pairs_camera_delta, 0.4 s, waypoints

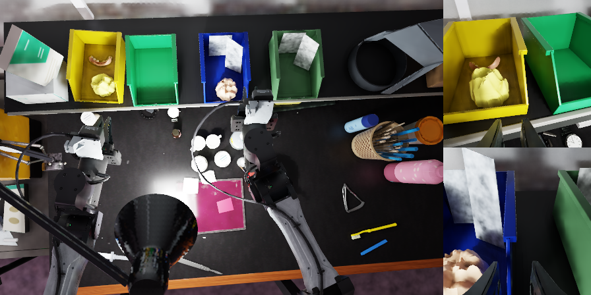R 69 -132 795, -6 -92 38, 100 -4 5, 25. L -271 -58 762, 10 -93 36, 99 13 5, 15. Camera 1018, 6 -8 -99

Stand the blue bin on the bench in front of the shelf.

R: position x=-6 y=-26 z=+15 rotation rx=-0.9 ry=+0.0 rz=-1.7 grip=-1 | L: position x=+0 y=+0 z=-1 rotation rx=-0.1 ry=-0.5 rz=-0.3 grip=+1
